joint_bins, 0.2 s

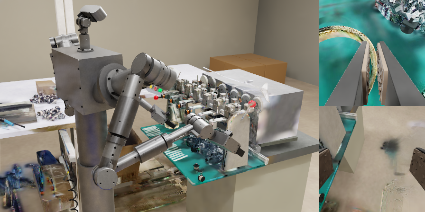R joints 60 -105 -67 -133 31 55 -11, 370 -455 228, 78 -2 -62, -1 -100 2, 78. L joints 74 113 -78 -83 -7 43 4, 564 184 59, 65 -41 -64, -53 -85 1, 6. Camera -563 -1214 843, 55 76 -34, 81 -59 0

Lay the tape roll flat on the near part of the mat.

128 128 128 128 128 128 128 255 128 124 135 121 105 140 153 0
